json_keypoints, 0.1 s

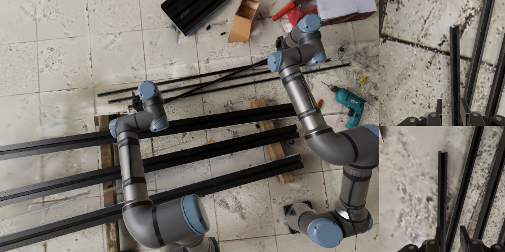R 849 -421 71, 1 0 -100, -98 -20 -1, 27. L 731 254 69, 0 0 -100, 99 16 0, 27. Camera 487 147 1198, 9 -2 -100, -23 -97 0
{"right": {"points": [848.1, -421.0, 191.0, 871.9, -416.3, 71.1, 825.8, -425.6, 70.8]}, "left": {"points": [730.4, 254.4, 188.5, 753.5, 257.9, 68.6, 707.5, 250.6, 68.5]}}

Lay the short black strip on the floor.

{"right": {"points": [850.7, -421.4, 186.9, 874.2, -417.1, 67.1, 828.8, -425.5, 66.8]}, "left": {"points": [732.8, 253.8, 184.8, 755.6, 257.1, 64.8, 709.6, 249.6, 64.9]}}
